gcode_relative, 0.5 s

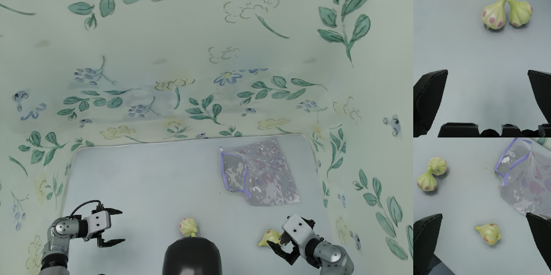R 160 -215 263, 53 47 -71, 66 -75 0, 82. L 214 248 158, 15 -74 -65, -98 -17 -3, 78. Camera 17 -23 1070, 48 -1 -88, -4 -100 -2

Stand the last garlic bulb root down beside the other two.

T1 G91 G1 X1.0 Y-0.5 Z-4.0 A0.1 B0.6 C0.3 S81.8
T2 G91 G1 X0.3 Y-0.3 Z-0.4 A0.0 B0.0 C0.0 S78.7
